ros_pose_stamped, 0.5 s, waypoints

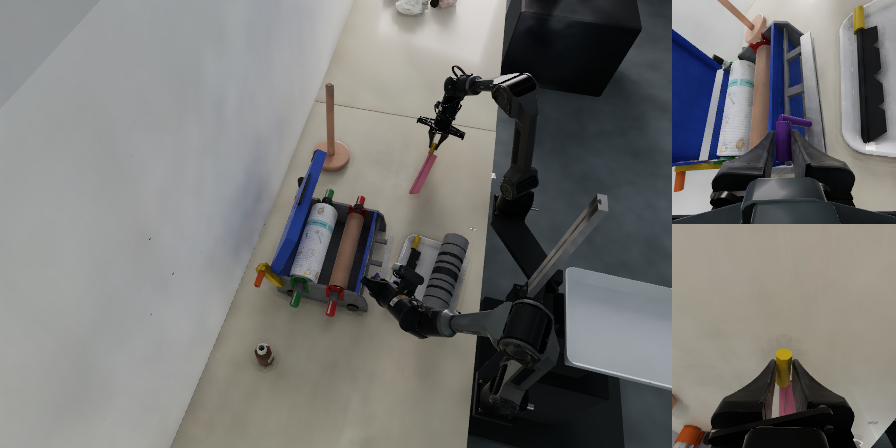R 257 -492 53, 10 24 -97, -98 21 -5, 15. L 344 102 125, 51 -62 -60, -77 0 -64, 16. Camera 316 639 1234, 13 -52 -84, -97 -25 0
right_pose: {position: {x: 0.2567, y: -0.4922, z: 0.0531}, orientation: {x: -0.627, y: 0.768, z: 0.060, w: 0.117}}
right_gripper: {position: 0.0155}
left_pose: {position: {x: 0.3436, y: 0.1019, z: 0.1247}, orientation: {x: -0.552, y: 0.706, z: -0.445, w: 0.011}}
left_gripper: {position: 0.0164}

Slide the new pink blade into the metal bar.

right_pose: {position: {x: 0.3300, y: -0.3400, z: 0.0811}, orientation: {x: -0.703, y: 0.698, z: 0.104, w: 0.090}}
right_gripper: {position: 0.0000}
left_gripper: {position: 0.0093}
